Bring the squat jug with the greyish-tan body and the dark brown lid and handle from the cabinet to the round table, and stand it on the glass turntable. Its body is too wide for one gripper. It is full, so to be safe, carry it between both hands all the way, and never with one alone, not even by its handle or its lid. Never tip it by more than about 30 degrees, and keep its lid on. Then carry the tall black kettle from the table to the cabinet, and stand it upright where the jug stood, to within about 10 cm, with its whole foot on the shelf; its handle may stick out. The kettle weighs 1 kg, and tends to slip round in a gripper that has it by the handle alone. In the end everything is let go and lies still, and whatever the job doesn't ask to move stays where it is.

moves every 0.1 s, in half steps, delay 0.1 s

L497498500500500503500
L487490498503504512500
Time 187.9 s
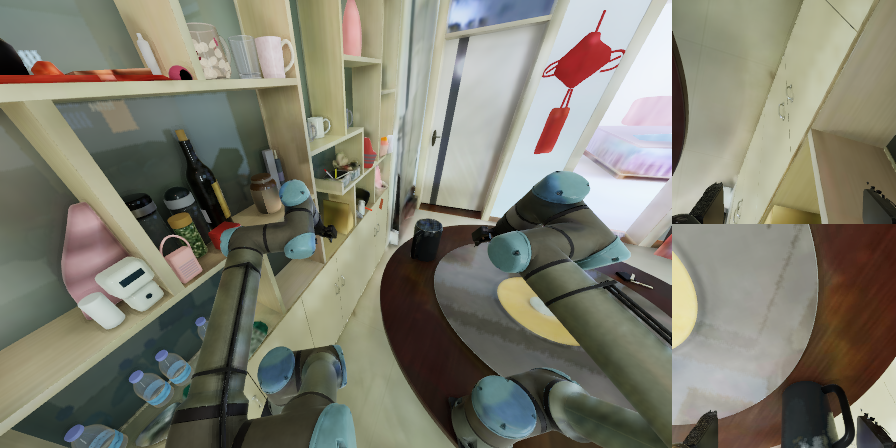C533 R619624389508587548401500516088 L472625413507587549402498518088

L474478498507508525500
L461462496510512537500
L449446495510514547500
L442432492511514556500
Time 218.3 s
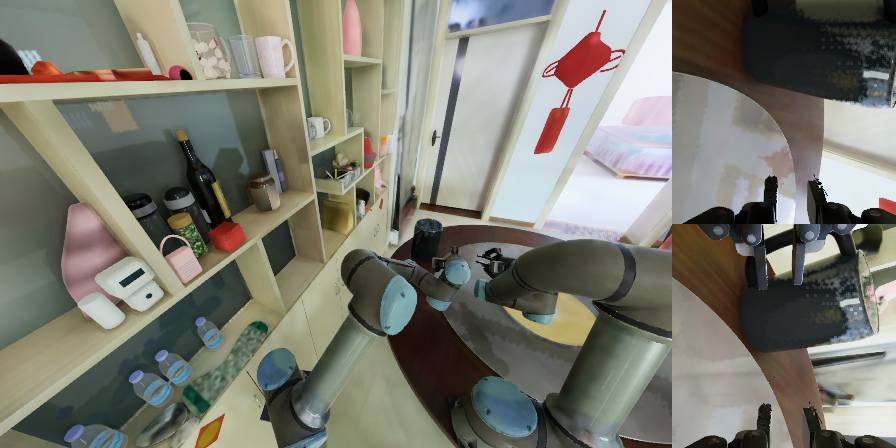C533 R652683432483549586513415551023 L625682436543550575505415553022

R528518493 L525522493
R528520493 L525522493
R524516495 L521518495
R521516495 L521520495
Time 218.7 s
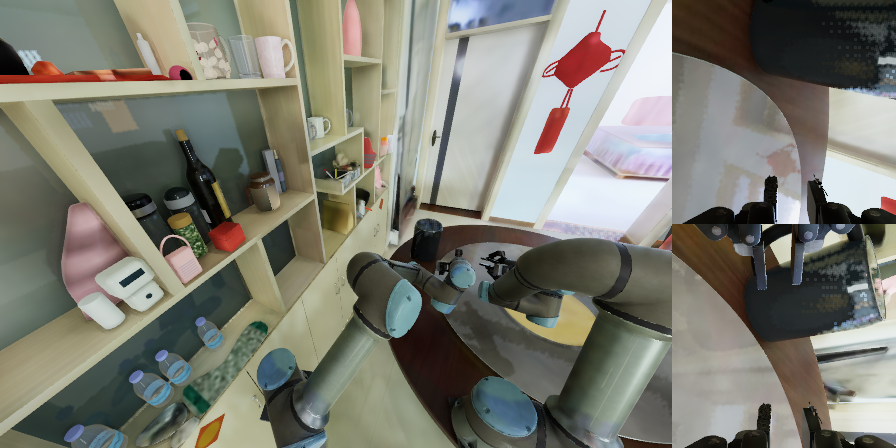C533 R657686431483549586513415551023 L630686435543550575505415553022

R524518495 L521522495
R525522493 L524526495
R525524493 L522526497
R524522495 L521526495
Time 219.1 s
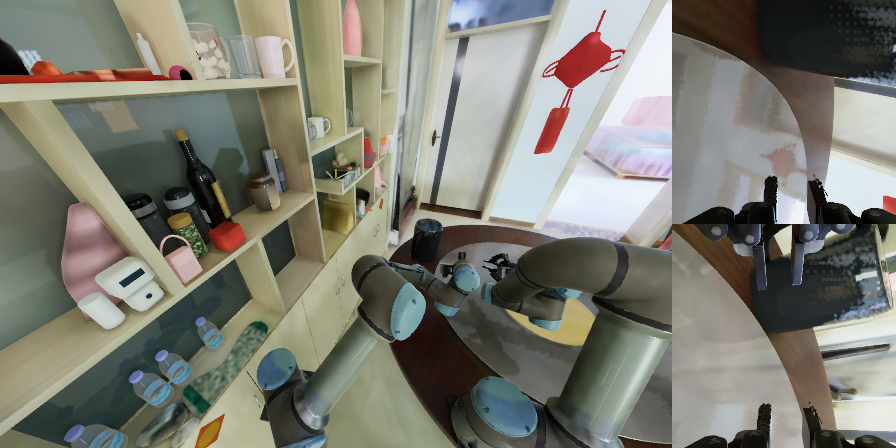C533 R661690430483549586513415551023 L634689434543550575505415553022

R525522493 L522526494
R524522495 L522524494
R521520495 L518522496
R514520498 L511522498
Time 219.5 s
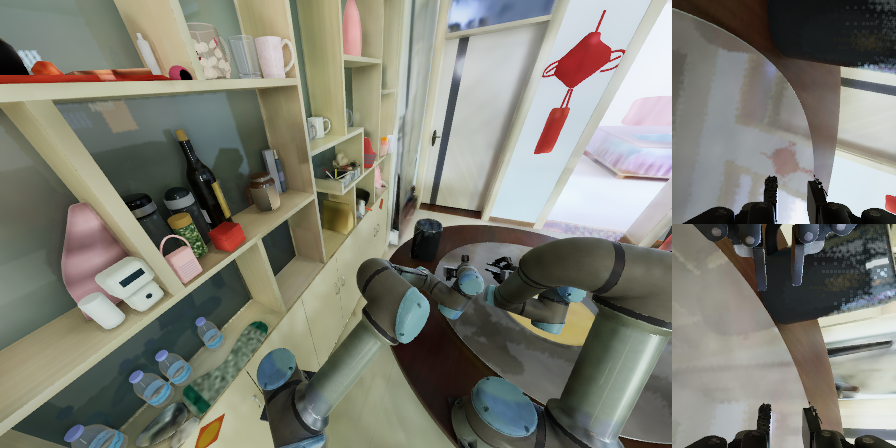C533 R665694429483549586513415551023 L638693433543550575505415553022

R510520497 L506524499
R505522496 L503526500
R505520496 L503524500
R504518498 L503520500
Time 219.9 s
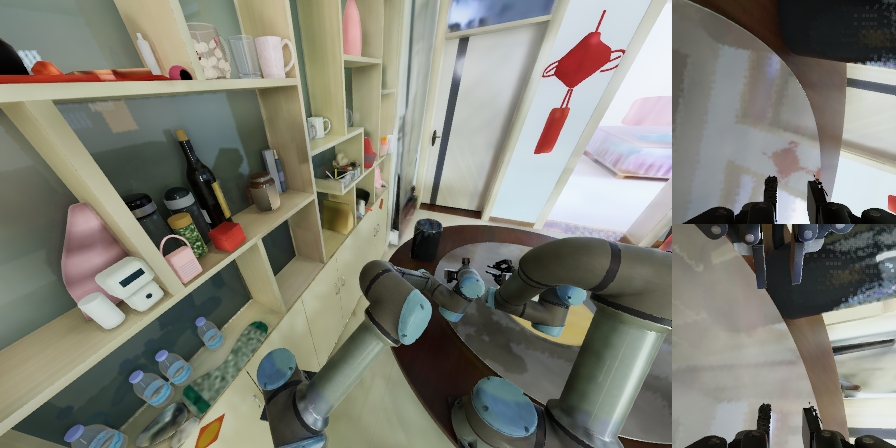C533 R666698429483549586513415551023 L639697433543550575505415553022

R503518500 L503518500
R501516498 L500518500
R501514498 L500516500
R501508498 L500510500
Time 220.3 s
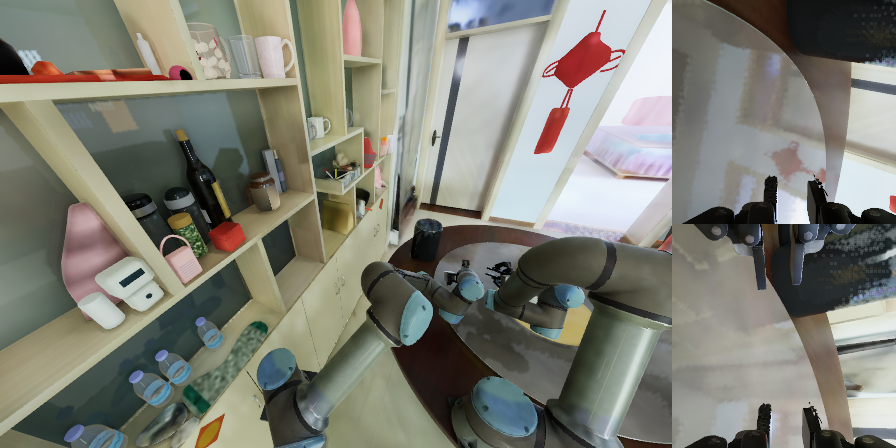C533 R666701429483549586513415551023 L639700433543550575505415553022

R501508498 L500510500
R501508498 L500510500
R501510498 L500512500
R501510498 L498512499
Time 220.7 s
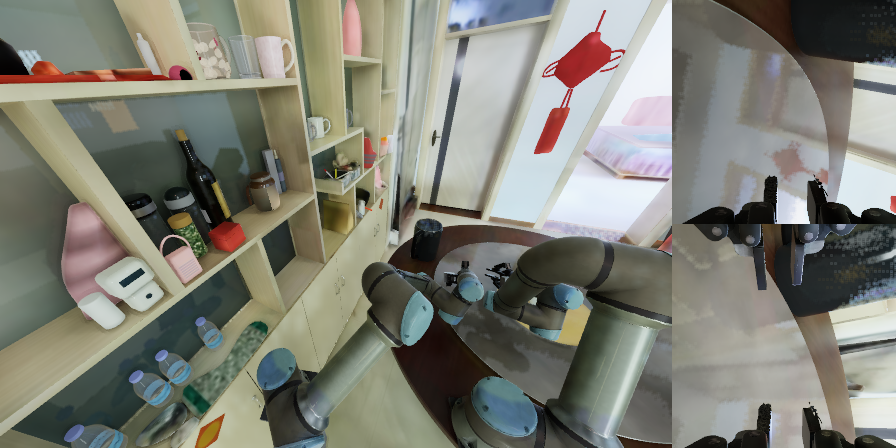C533 R666702429483549586513415551023 L639702433543550575505415553022

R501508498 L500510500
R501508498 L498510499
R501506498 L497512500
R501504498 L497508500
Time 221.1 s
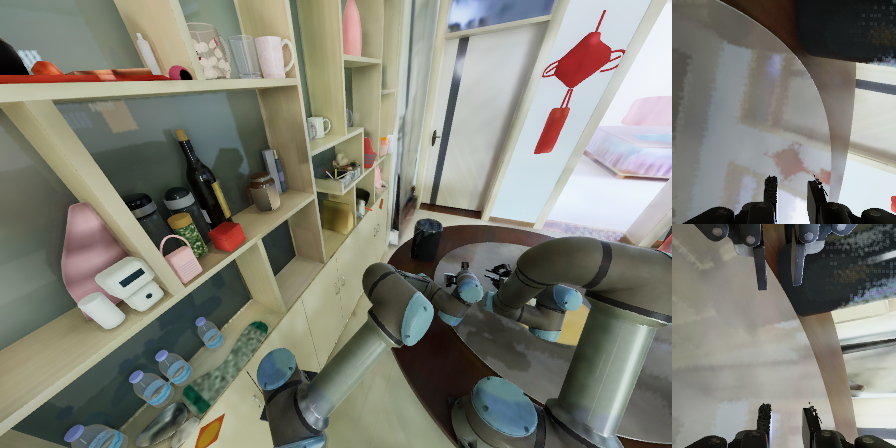C533 R666704429483549586513415551023 L639703433543550575505415553022

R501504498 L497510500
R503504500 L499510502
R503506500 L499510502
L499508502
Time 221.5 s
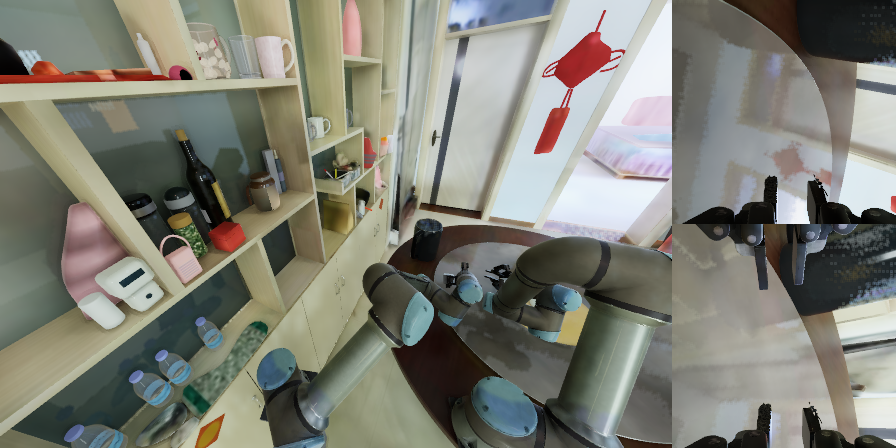C533 R666705429483549586513415551023 L639704433543550575505415553022

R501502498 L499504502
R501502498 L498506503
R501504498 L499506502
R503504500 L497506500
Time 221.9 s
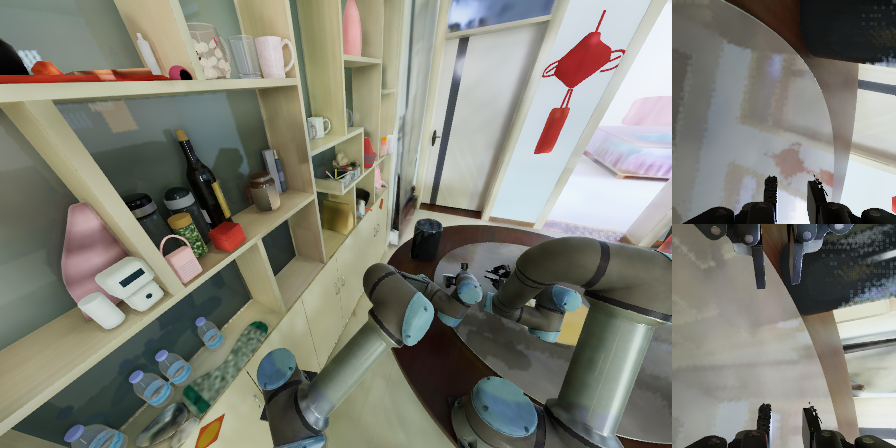C533 R666705429483549586513415551023 L639705433543550575505415553022

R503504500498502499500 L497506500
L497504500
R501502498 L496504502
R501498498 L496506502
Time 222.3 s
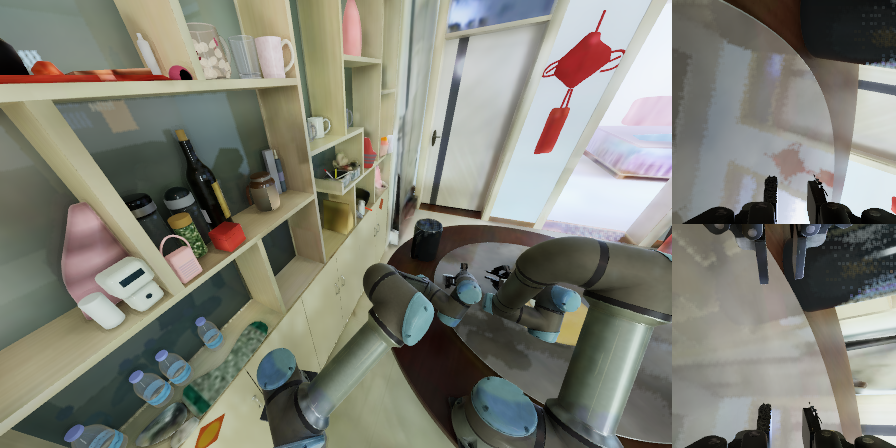C533 R667706429484549585513415551023 L639705433543550575505415553022

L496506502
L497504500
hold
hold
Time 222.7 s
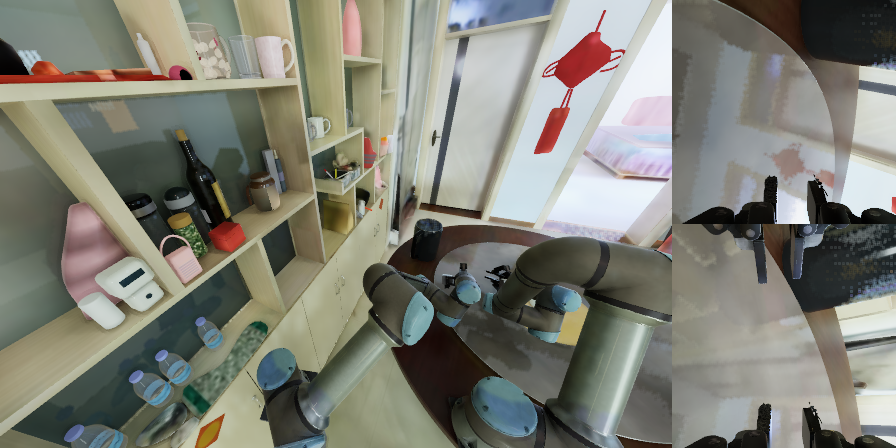C533 R667706429484549585513415551023 L639706434543550575505415553022

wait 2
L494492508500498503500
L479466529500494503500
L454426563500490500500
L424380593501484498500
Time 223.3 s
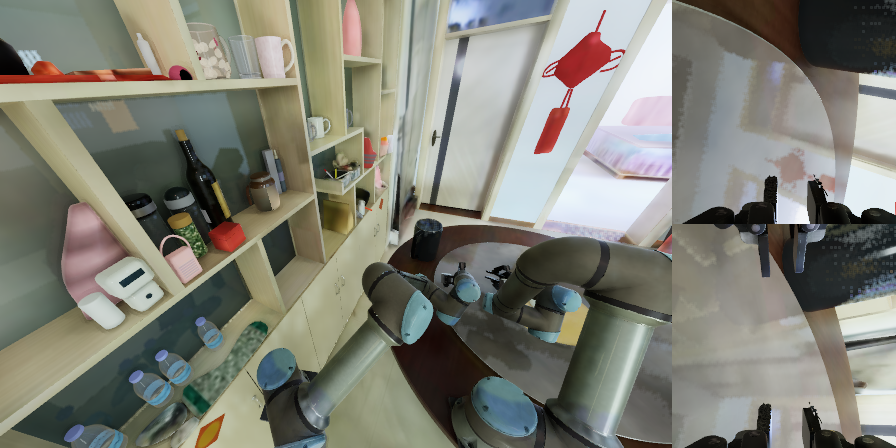C533 R667706429484549585513415551023 L636704437540550576505415553022

L390352615500478500500
L355322629499474502500
L319298635497470500500
L373364585500480500500
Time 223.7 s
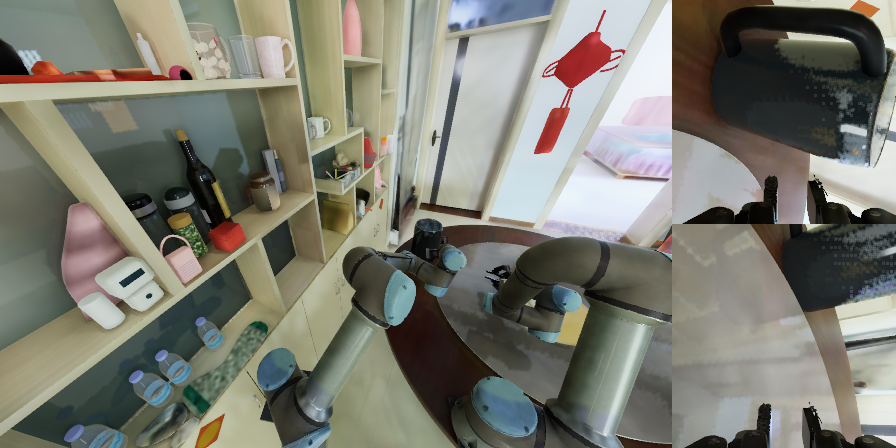C533 R667706429484550585513415551023 L615677458529551581498416554022

L351358577500478500500
L307338576500472500500
L327352566500476500500
L312352545500474500500
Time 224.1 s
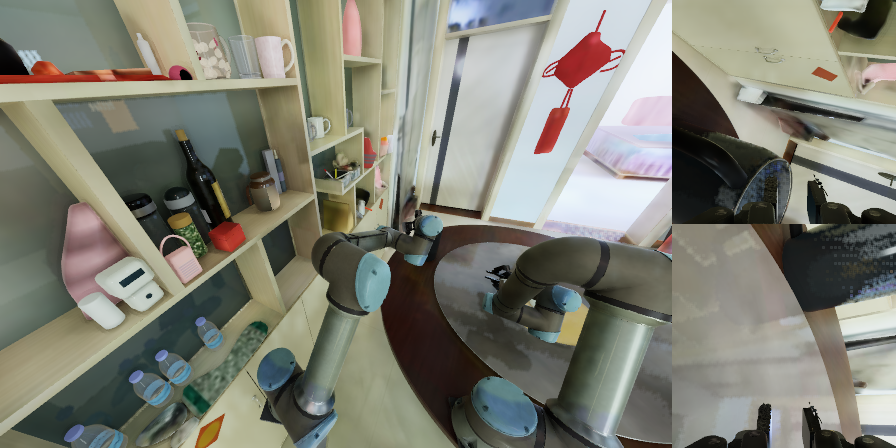C533 R667706429484550585513415551023 L584648473516551584490416553022

L273342531497470500500
L296358523497474500500
L292364498500474500500
L264364472499470502500
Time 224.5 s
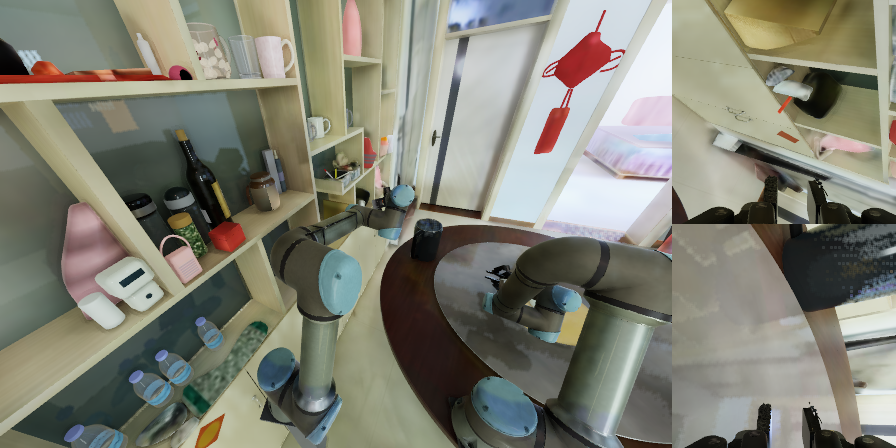C533 R667706429484550585513415551023 L549623479502552585482417552022

L287376472500472500500
L296392446500472500500
L282396418497468500500
L304406425500472500500
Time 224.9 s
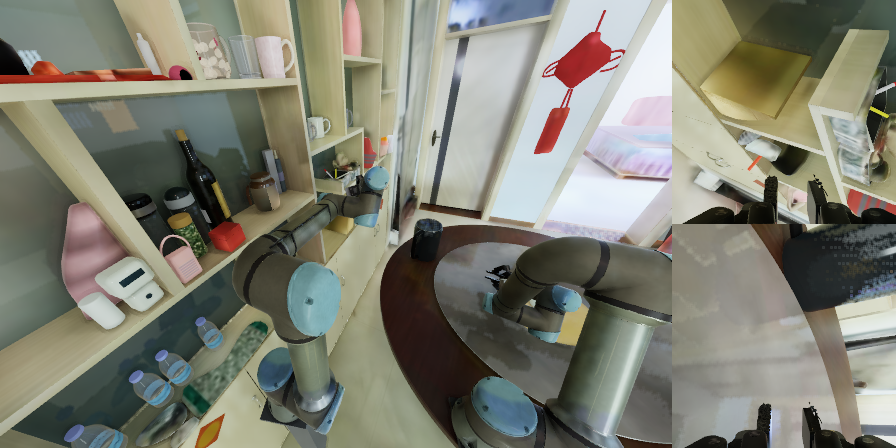C533 R667706429484550585513415551023 L510602472487553584473417549022

L326422406500474500500
L321434382499472502500
L270420330497460500500
L307442327498464499500
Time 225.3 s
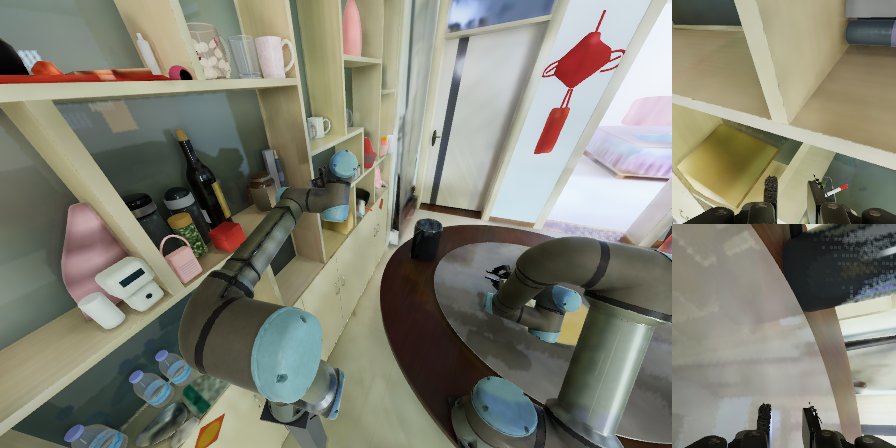C533 R667706429484550585513415551023 L473587452470554579465417543022

L343462329498466499500
L373478339500470500500
L403490359500474500500
L428498385500480500500
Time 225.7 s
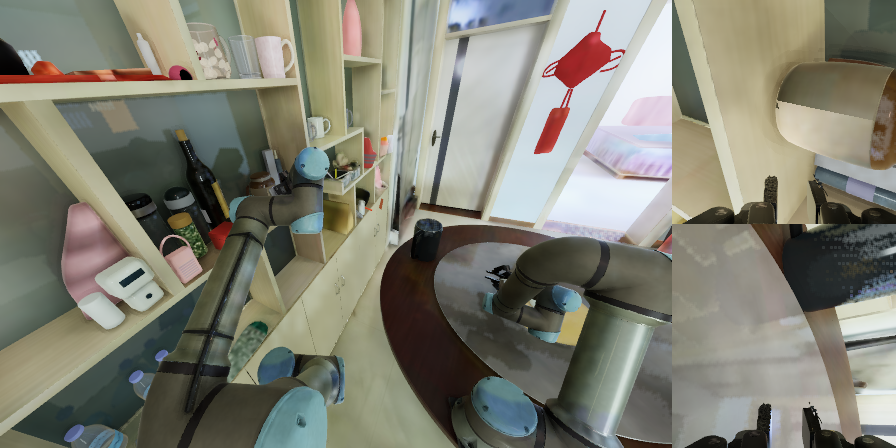C533 R667706429484550585513415551023 L445580423455554571456417536022

L451500414498486499500
L472502447500492500500
L488500476
L498500493
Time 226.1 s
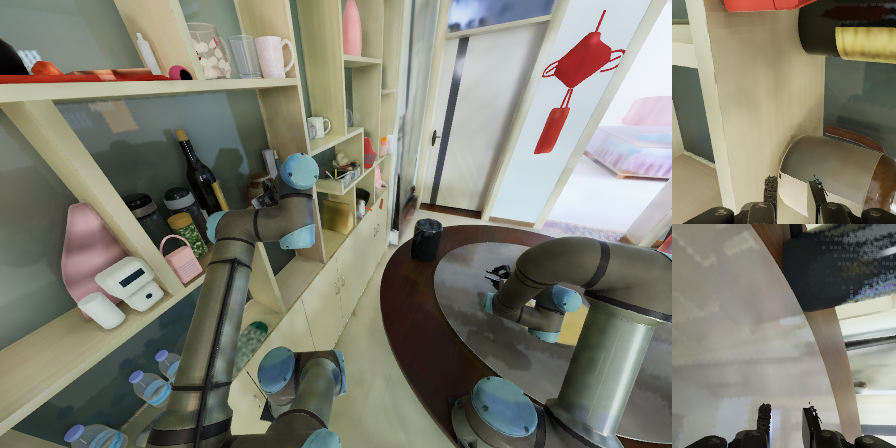C533 R667706429484550585513415551023 L436580408449555567453418532022

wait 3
R493494510
R467472538500494500500
R425440579500484500500
R377402613500474500500
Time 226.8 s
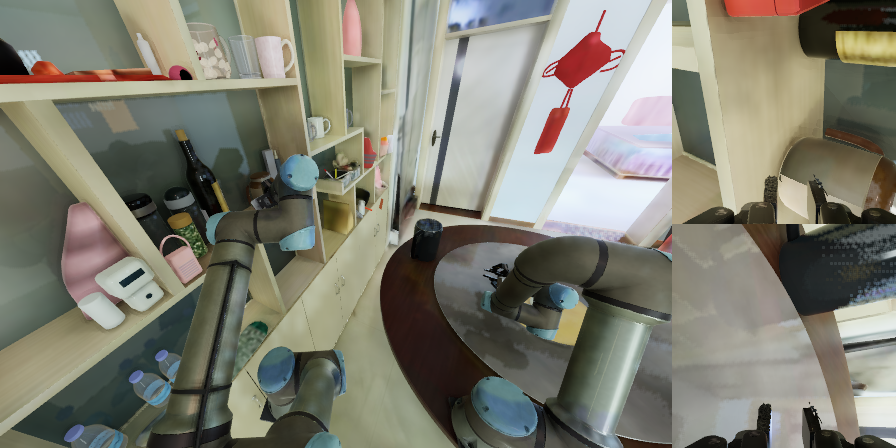C533 R664703433483550585512415552023 L436580408449555567453418532022

R331372631500468500500
R287344631500464500500
R250322613500460500500
R327378566500474500500
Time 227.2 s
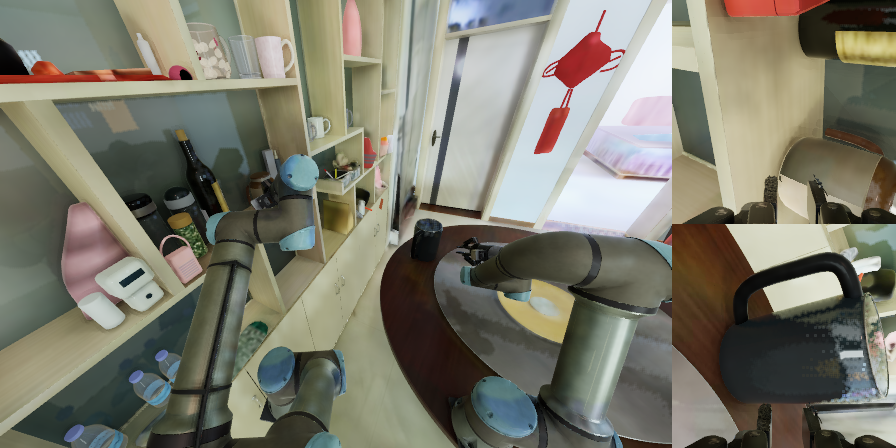C533 R632680455466550580501416554023 L436580408449555567453417532022

R315370542500474500500
R285352522498470499500
R307364516501472498500
R318372487500474500500
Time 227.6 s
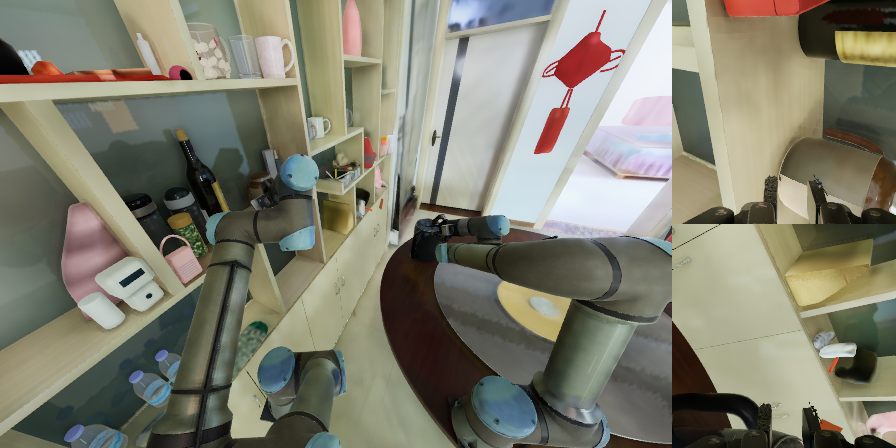C533 R594653463452550572491416553023 L436580408449554567453417532022

R310366464500474500500
R331376467500476500500
R362394455500480500500
R374404445500480500500
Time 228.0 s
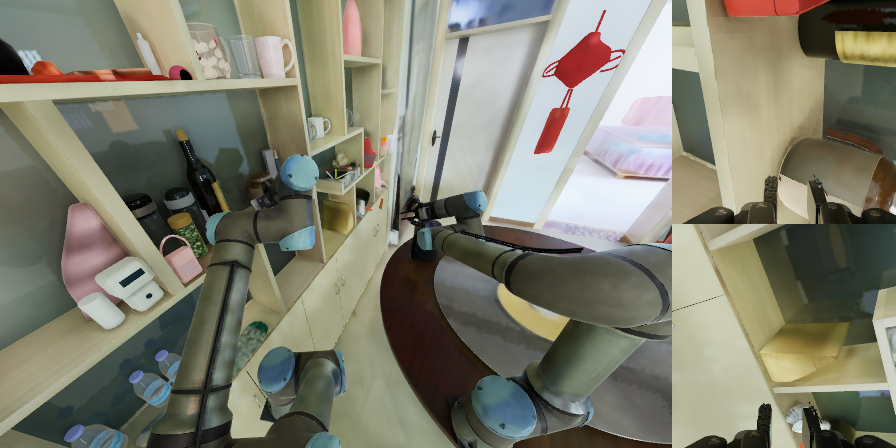C533 R565632458442551564483416551023 L436580408449554567453417532022

R355386430500476500500
R416432453500486500500
R464470478500494500500
R489492494
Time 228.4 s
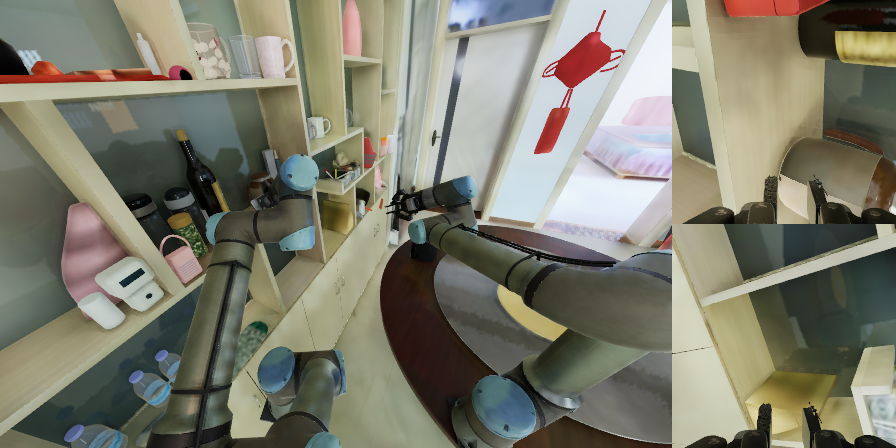C533 R545616449435551557477416549023 L436580408449554567453417532022

hold
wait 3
R485492504500498500500
R448476516500494500500
R391452529500486500500
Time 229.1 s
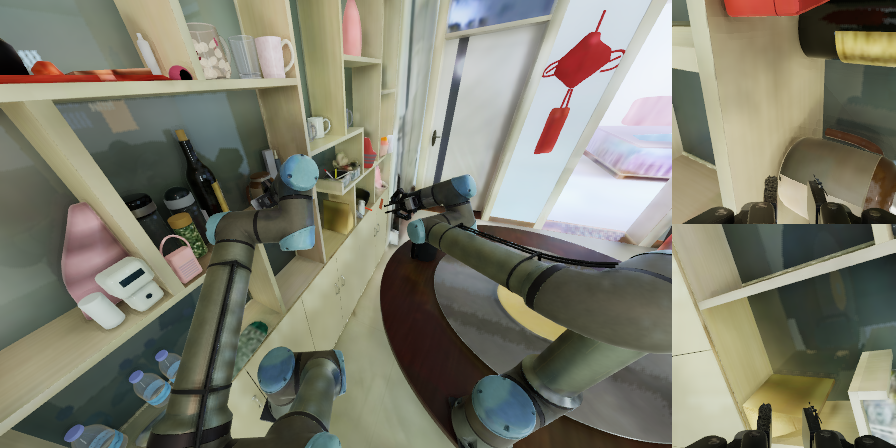C533 R543615449435550556477416548023 L436580408449554567453417532022

R335430535500480500500
R291414527500474500500
R260408512500472503500
R243408491500470503500
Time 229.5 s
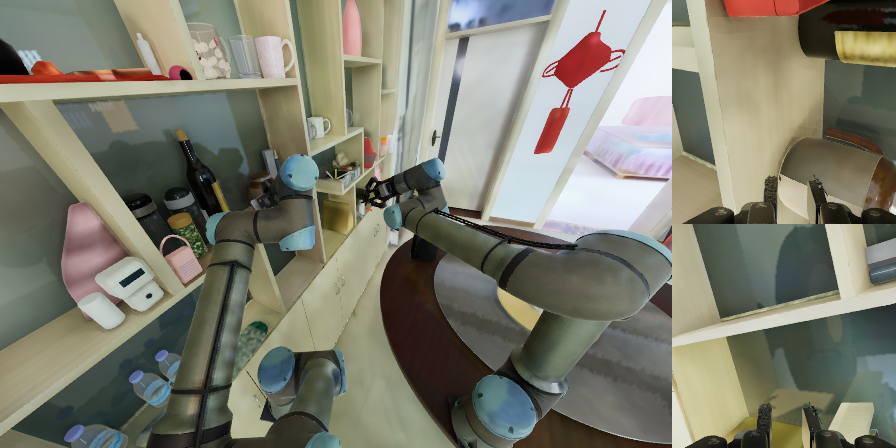C533 R512601454428550548471415545023 L436580408449554567453417532022

R242414469499470502500
R256422449500472500500
R291436440500476500500
R338454443500482500500
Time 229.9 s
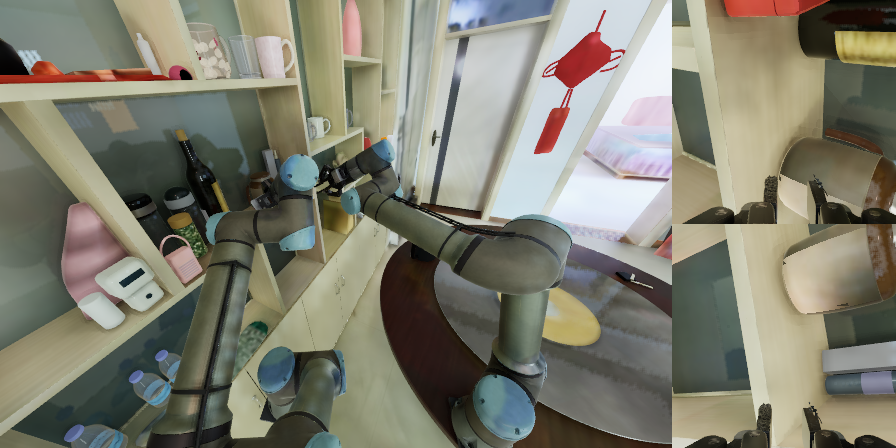C533 R467585448420549534464415539023 L436580408449554567453417532022

R398472460500488500500
R454490481
R488500496
hold
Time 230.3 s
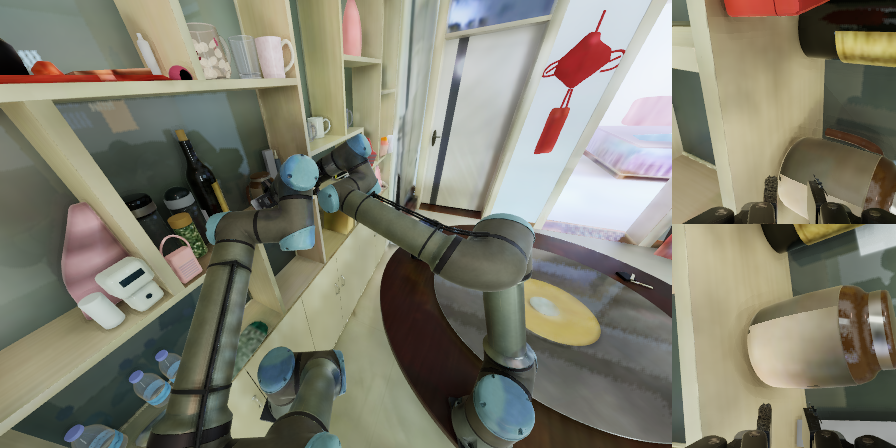C533 R450580441417549528462415536023 L436580408449554567453417532022

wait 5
R499500502 L499500502
R498500503 L495500504
R494502505 L488502509
R491502506 L484502511
R490502507 L480504513
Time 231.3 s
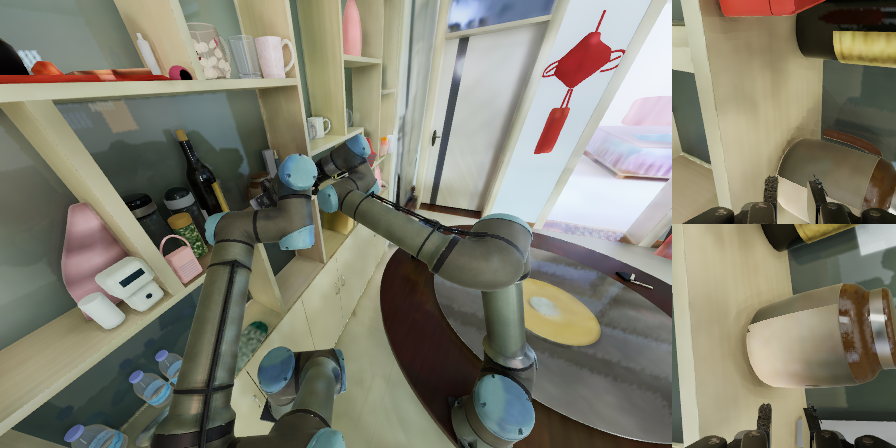C533 R449580442417549528462415536023 L435580409449554567453417532022

R487502508 L478504516
R486502512 L475504517
R484502511 L475504517
R486502512 L475506517
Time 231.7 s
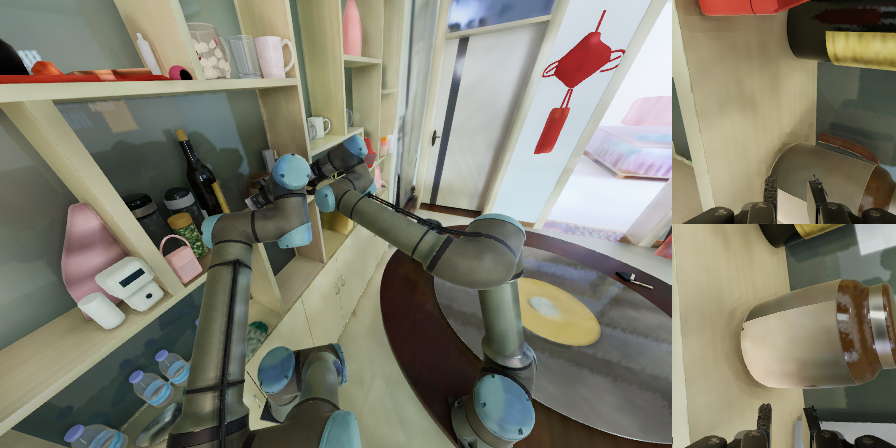C533 R447581444417549528462415536023 L431580411449554567453417532022

R486502512 L475506517
R485502514 L475506517
R485502514 L474506518
R483502513 L474506518
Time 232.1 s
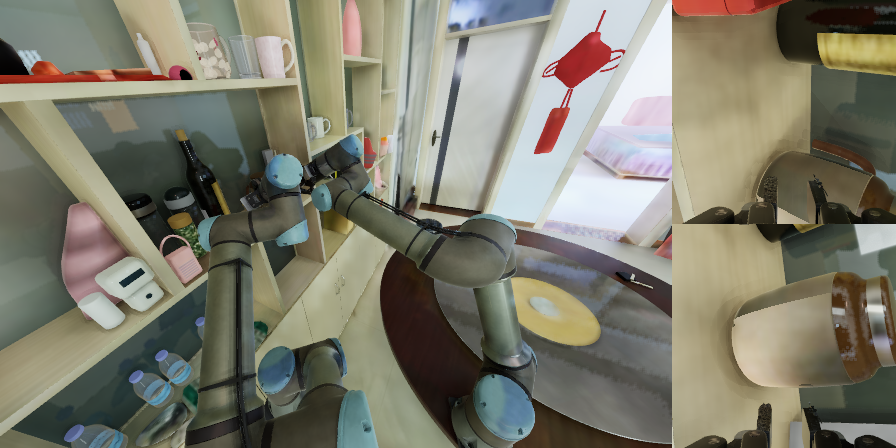C533 R444581446417549528462415536023 L426580414449554567453417531022

R483502513 L474506518
R483502513 L475506517
R485502514 L476506519
R483502513 L476506519
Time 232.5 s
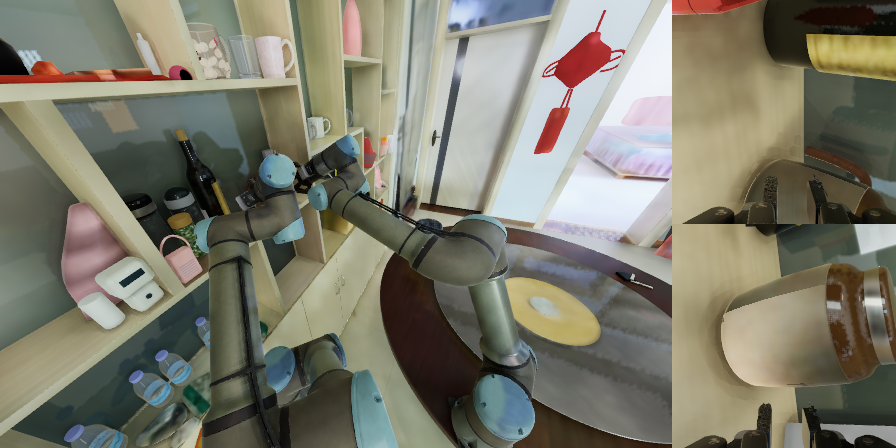C533 R441581448417549528462415536023 L422581417449554567453417531022

R483504513 L476506519
R482504511 L476506519
R480502513 L477506521
R480502513 L479506522
